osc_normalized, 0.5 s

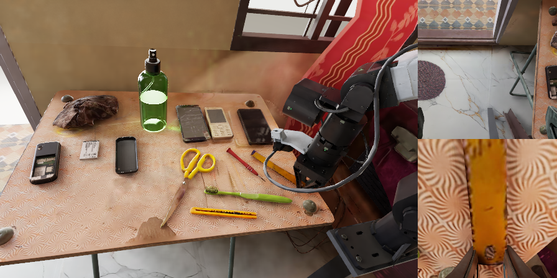R 143 -299 16, -2 -2 -100, 57 -82 0, 22. L 272 446 309, 46 0 -89, 2 -100 1, 98. Camera -84 33 402, 68 -27 -68, -24 -96 14

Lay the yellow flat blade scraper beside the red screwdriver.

[-0.004, 0.000, -0.011, -0.002, 0.015, 0.001, 0.28, 0.000, 0.000, 0.000, 0.000, 0.000, 0.000, -1.00]
